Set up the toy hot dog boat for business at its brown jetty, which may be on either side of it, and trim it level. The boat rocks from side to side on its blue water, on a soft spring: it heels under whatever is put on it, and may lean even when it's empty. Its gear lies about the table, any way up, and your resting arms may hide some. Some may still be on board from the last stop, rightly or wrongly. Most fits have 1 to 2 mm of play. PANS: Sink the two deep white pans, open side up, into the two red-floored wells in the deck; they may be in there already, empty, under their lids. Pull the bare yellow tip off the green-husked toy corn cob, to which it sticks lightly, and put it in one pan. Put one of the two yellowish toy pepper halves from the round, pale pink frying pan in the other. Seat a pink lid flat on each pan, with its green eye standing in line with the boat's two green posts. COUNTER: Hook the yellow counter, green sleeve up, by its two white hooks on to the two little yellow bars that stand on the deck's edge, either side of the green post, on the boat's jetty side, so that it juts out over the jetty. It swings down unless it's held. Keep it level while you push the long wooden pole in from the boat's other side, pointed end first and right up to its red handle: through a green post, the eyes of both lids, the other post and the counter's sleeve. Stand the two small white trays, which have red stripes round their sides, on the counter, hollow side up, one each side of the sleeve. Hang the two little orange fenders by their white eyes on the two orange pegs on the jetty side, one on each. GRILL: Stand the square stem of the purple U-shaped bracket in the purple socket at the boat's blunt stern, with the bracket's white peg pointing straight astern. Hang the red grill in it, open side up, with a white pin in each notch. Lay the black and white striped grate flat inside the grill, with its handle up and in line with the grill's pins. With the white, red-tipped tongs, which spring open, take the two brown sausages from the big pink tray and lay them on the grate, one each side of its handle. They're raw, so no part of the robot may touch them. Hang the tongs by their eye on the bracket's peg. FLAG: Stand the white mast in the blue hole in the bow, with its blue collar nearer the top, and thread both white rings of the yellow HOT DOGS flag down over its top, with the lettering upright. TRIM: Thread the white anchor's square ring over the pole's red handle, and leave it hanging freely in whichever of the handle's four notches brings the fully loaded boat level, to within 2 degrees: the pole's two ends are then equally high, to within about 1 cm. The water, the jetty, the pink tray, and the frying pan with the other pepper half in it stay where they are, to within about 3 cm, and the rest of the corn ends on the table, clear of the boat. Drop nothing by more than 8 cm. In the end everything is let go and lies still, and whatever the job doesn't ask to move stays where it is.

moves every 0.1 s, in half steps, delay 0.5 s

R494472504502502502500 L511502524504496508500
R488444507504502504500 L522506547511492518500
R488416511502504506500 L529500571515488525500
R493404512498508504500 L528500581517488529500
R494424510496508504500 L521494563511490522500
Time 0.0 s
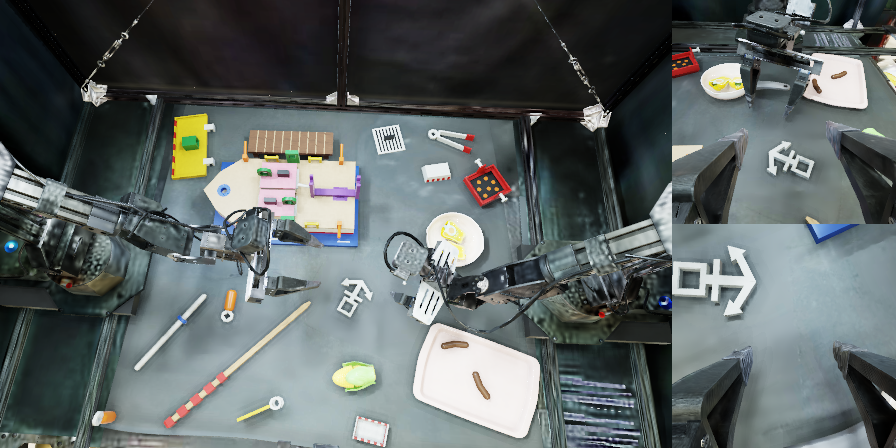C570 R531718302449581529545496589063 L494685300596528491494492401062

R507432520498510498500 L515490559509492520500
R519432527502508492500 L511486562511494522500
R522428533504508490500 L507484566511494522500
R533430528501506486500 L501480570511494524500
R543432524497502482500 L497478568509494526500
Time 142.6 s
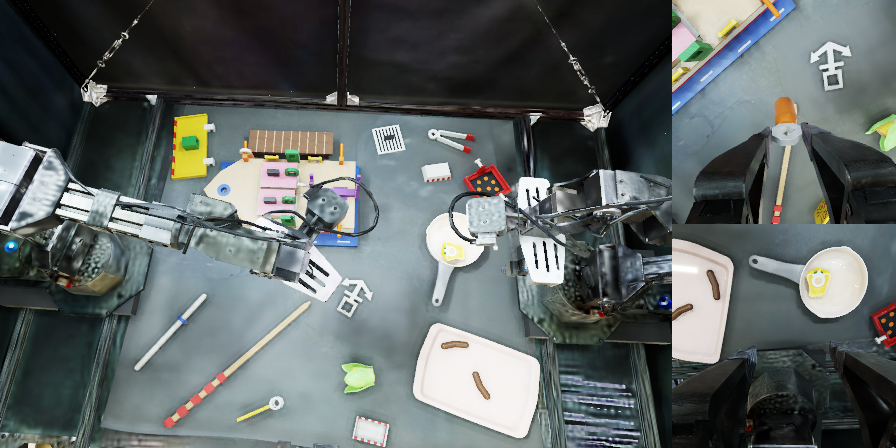C570 R566670302483598502506499600057 L486682300513597521580502440022

L528486585504480494490
L521484569504484494490
L519484571504484494490
L519484575504482494490
L518484587506480494490
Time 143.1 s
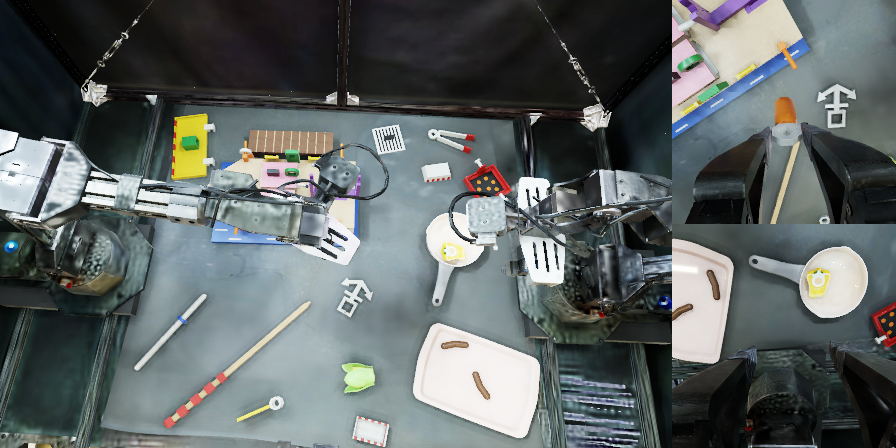C570 R566670302483598502506499600057 L492682313512596524586502450022

L513484571506484494490
L509484570504484494490
L509484576504484494490
L508484590506480494490
L505482574506484494490
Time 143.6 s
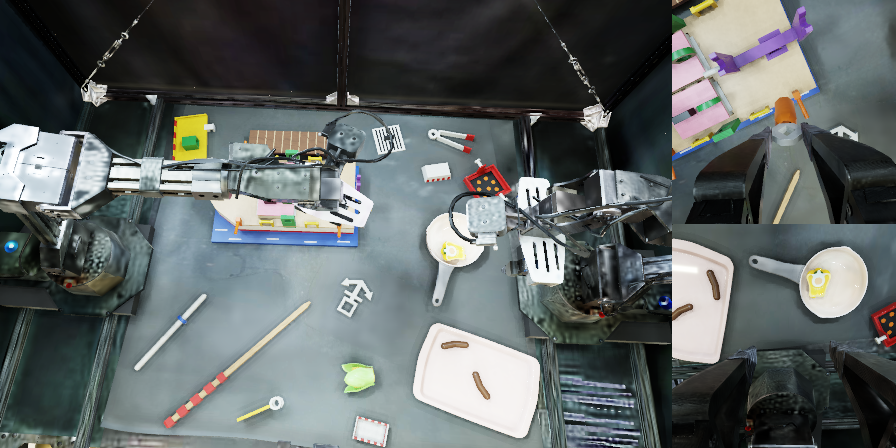C570 R566670302483598502506499600057 L497683328510596528592502461022

L501482572506484494490
L502482576506484494490
L498484588506480494490
L497482574504484494490
L493482574504484496490
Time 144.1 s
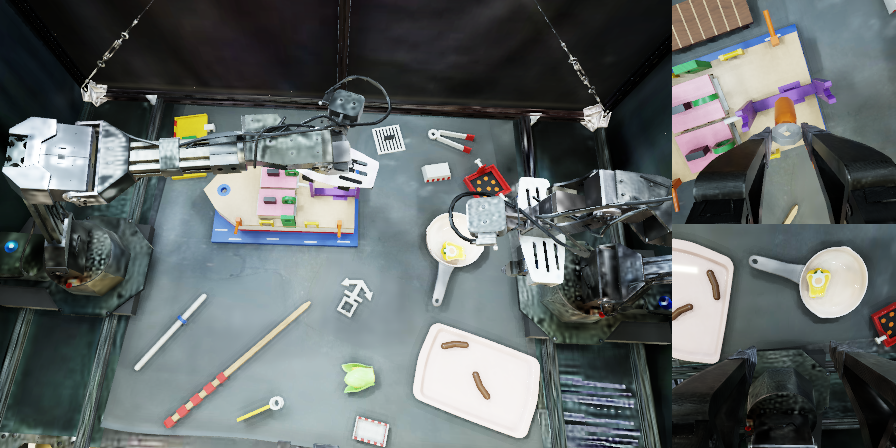C570 R566670302483598502506499600057 L498683343507595532596502472022

L492484578506484496490
L490484589508482496490
L491482572506486494490
L501496566506488494490
L513512565506488494490
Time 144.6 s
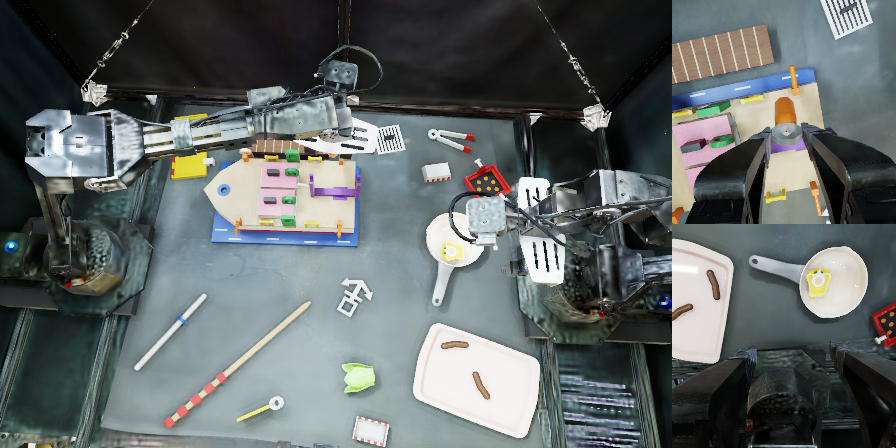C570 R566670302483598502506499600057 L498684358504594534599502483022

L517522569506488496490
L521528555504492496490
L526530535
L527522519502500496490
L525514513
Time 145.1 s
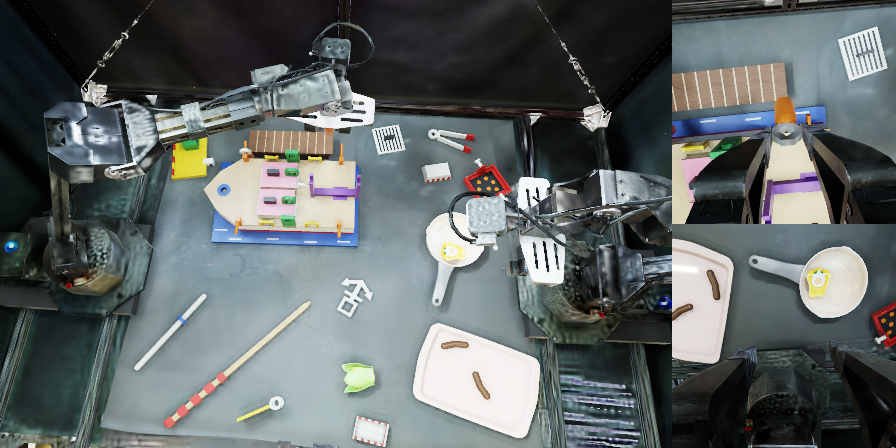C570 R566670302483598502506499600057 L497687371501593537600502493022

L516496509
L510492502504500494490
L510488494504500494490
L505490488
L507486486
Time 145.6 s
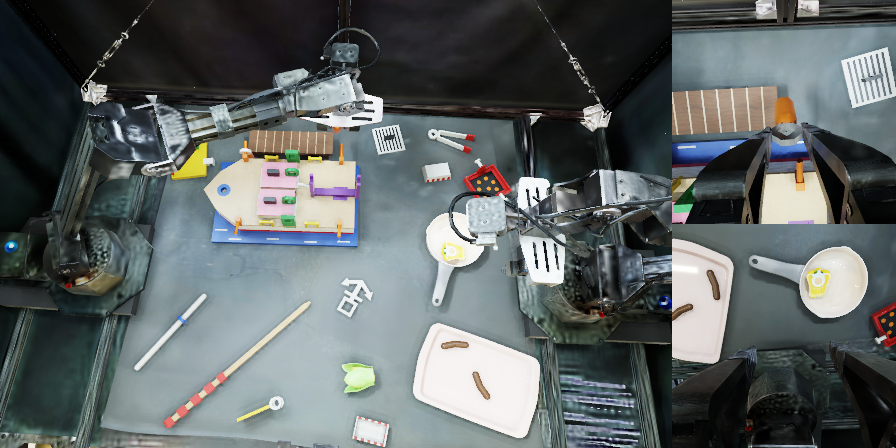C570 R566670302483598502506499600057 L501698378498593537600503497022

L505486486
L505486488
L503486488
L506482490
L504474496504502496490
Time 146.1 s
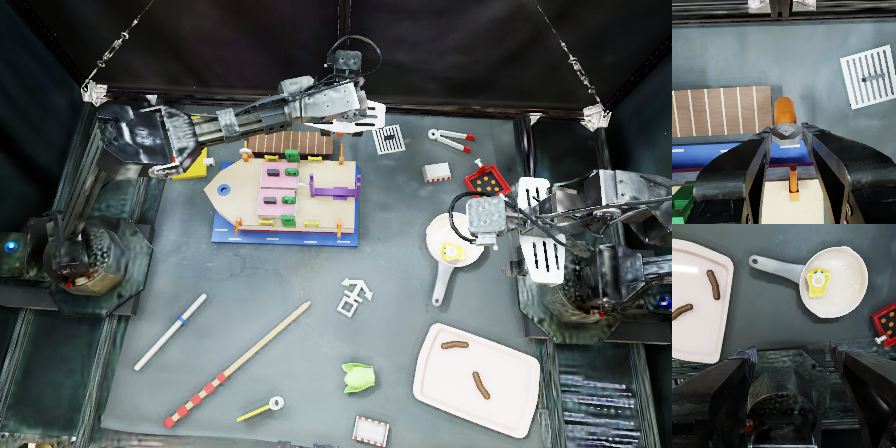C570 R566670302483598502506499600057 L502702378499593537600503497022

L504472500504502494490
L502470502504500494490
L504468502502500494490
L504464504504500494490
L504466504502500494490
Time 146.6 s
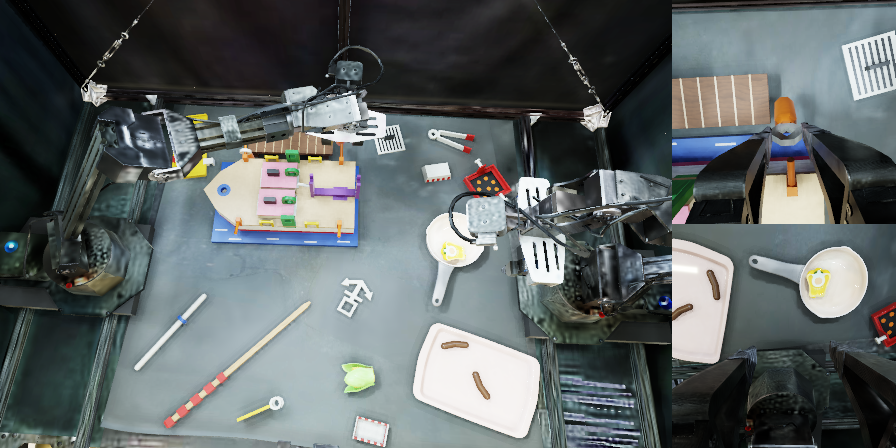C570 R566670302483598502506499600057 L503705375498593537600503497022

L504474502
L504484502
L504490502
hold
hold
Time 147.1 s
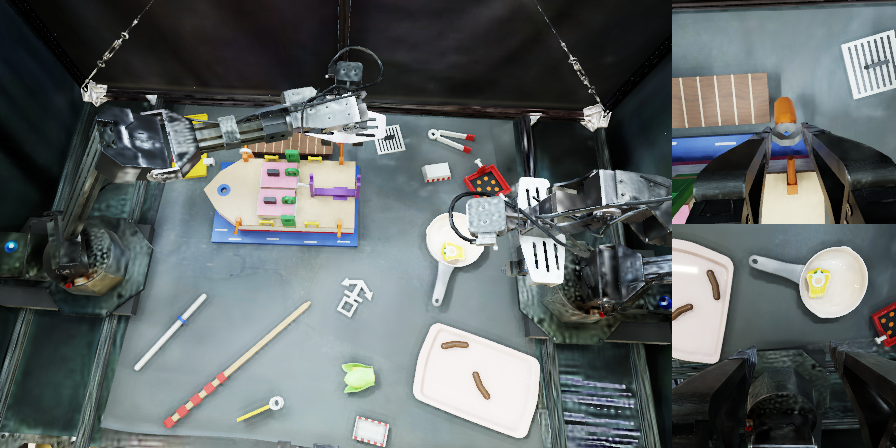C570 R566670302483598502506499600057 L503704375499593538600503497022

hold
hold
hold
hold
hold
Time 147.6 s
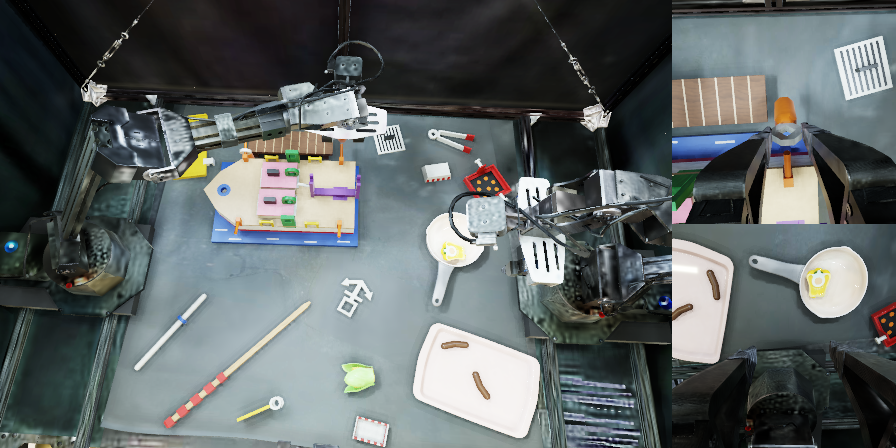C570 R566670302483598502506499600057 L503701375501592538600501497022

L500502494
L497504488
L495506488
L497506484
L497508484
L497508488
L496506492
L498506494
L496504496
L498504496
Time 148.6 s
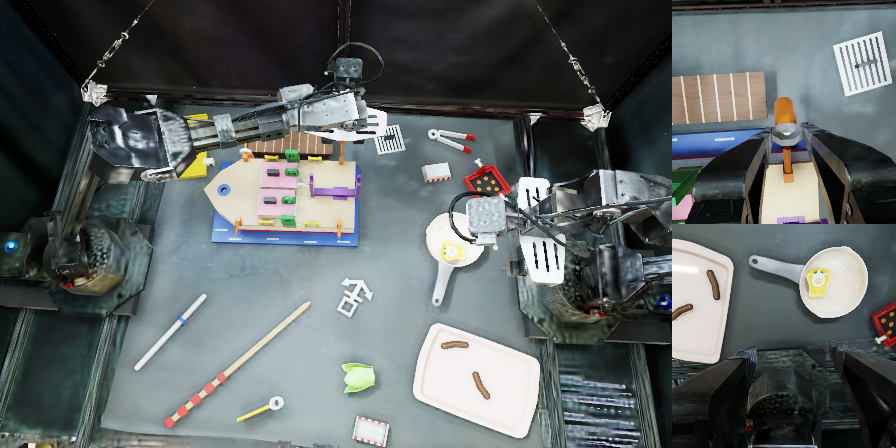C570 R566670302483598502506499600057 L503702373501593538600501496022

L498504496
L498504496
hold
hold
hold
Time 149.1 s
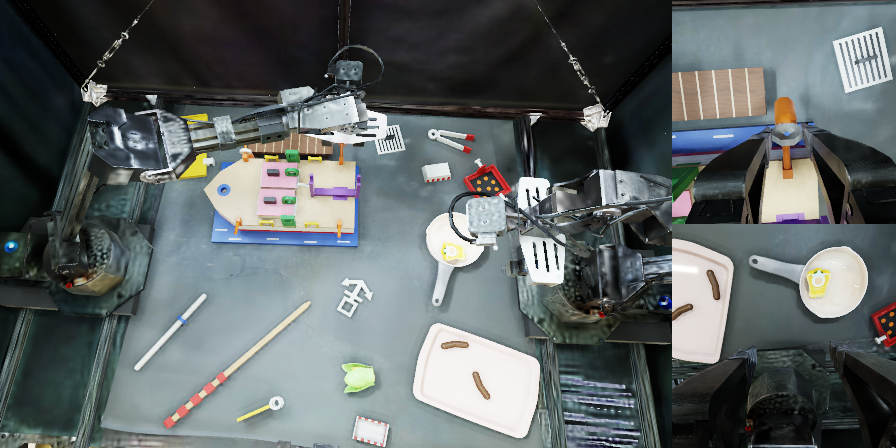C570 R566670302483598502506499600057 L503702373501593538600500496022

hold
L500500498
L504496494
L502500492
L500502492
L500504492
L500504494
L500504492
L500504492
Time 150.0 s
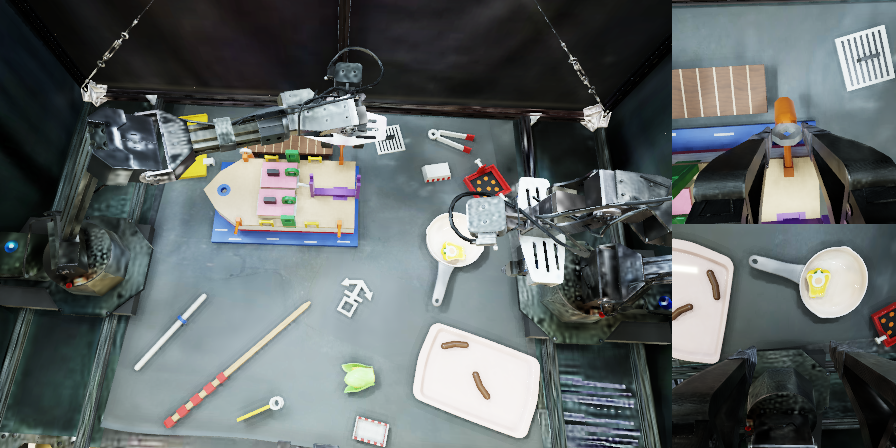C570 R566670302483598502506499600057 L503702372500593538600501497022

L500506490
L499506486
L499504488
L499504488
L499508486
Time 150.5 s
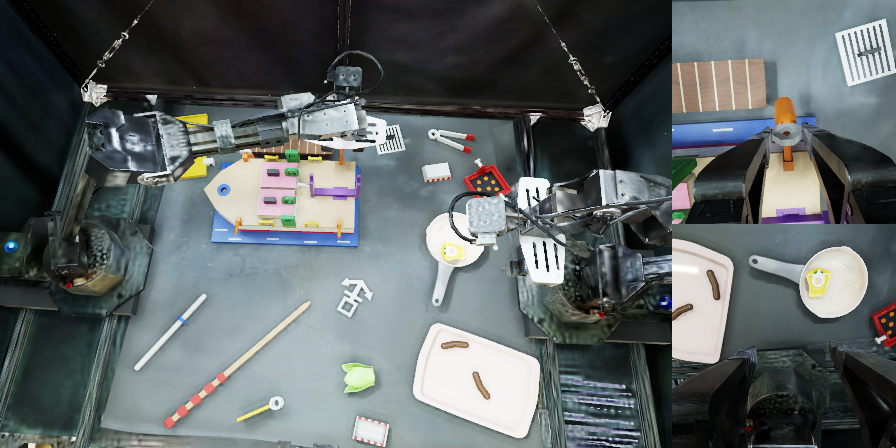C570 R566670302483598502506499600057 L503703370500593538600501497022

L500506490
L500504494
hold
hold
hold
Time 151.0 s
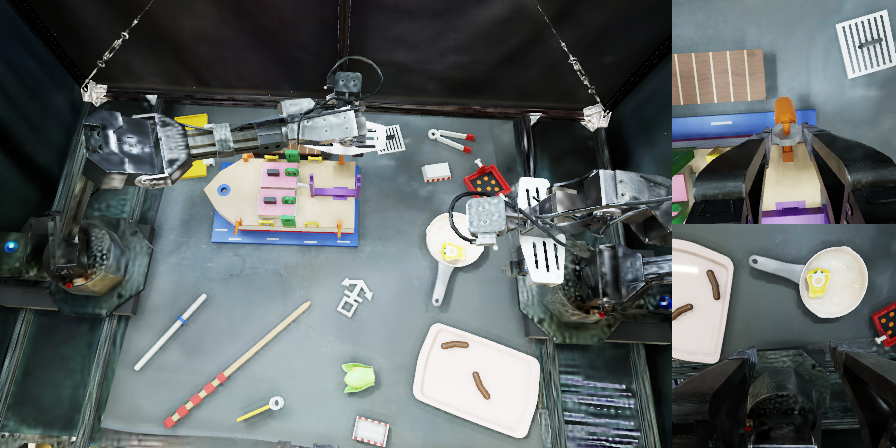C570 R566670302483598502506499600057 L503704368501592538600501497022

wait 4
L500502500500500500515
L500502500500500500515
L498502500500500500511
hold
hold
hold
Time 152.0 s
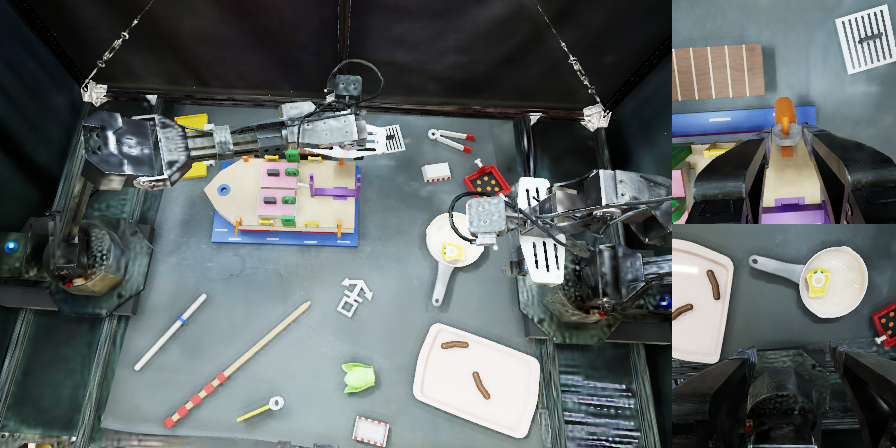C570 R566670302483598502506499600057 L503704367501592538600501497024

hold
L500482494
L501464486
L501440474
L506422466
